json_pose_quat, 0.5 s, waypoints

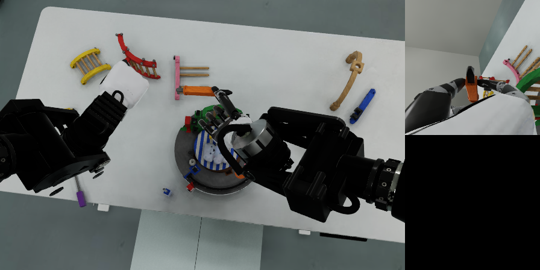R 469 4 165, 90 40 -15, -6 -24 -97, 14, tips -25 137 200, -32 171 214, -39 127 163, -60 130 156, -82 134 150. L 445 198 121, -1 14 -99, 93 -36 -6, 30, tips 28 114 189, 30 180 200, 37 127 148, 58 132 142, 80 136 135. Camera 184 -1 773, 29 4 -96, 9 -100 -1
{"right": {"position": [0.469, 0.004, 0.165], "rotation": [0.508, -0.673, 0.351, -0.407], "gripper": 0.014, "thumb": [-0.025, 0.137, 0.200], "index": [-0.032, 0.171, 0.214], "middle": [-0.039, 0.127, 0.163], "ring": [-0.060, 0.130, 0.156], "little": [-0.082, 0.134, 0.150]}, "left": {"position": [0.445, 0.198, 0.121], "rotation": [0.060, -0.825, -0.562, -0.034], "gripper": 0.030, "thumb": [0.028, 0.114, 0.189], "index": [0.030, 0.180, 0.200], "middle": [0.037, 0.127, 0.148], "ring": [0.058, 0.132, 0.142], "little": [0.080, 0.136, 0.135]}}

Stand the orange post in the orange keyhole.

{"right": {"position": [0.529, -0.003, 0.203], "rotation": [0.644, -0.548, 0.203, -0.493], "gripper": 0.000}, "left": {"gripper": 0.035, "thumb": [0.028, 0.115, 0.189], "index": [0.030, 0.179, 0.200]}}
